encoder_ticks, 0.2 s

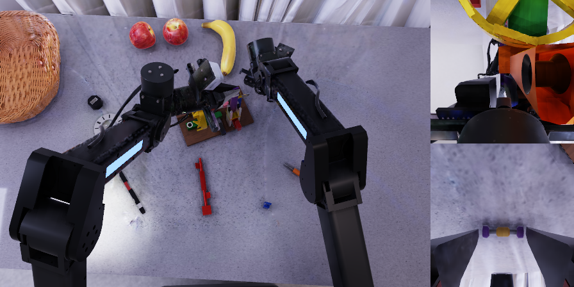R joints 12 157 130 -40 21 38, 597 -179 14, 43 -26 -86, 50 86 0, 58. L joints -19 133 82 29 50 17, 496 -56 169, 32 -92 -25, 95 32 1, 6. Camera 156 -5 766, 34 -1 -94, -3 -100 0
2185,3838,3531,1595,2292,2478,58,1831,3556,2986,2381,2621,2241,6

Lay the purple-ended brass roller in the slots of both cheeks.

2185,3838,3530,1595,2290,2478,34,1831,3556,2986,2381,2621,2241,0
